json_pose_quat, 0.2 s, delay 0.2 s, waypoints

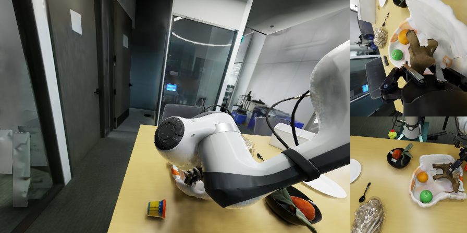R 483 325 91, 50 -51 -70, -62 37 -70, 66. Camera 106 520 441, 93 -14 -33, -9 -98 16
{"arm": {"position": [0.483, 0.325, 0.091], "rotation": [0.111, -0.427, 0.819, -0.368], "gripper": 0.066}}

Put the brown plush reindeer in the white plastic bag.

{"arm": {"position": [0.464, 0.343, 0.125], "rotation": [0.110, -0.430, 0.818, -0.367]}}
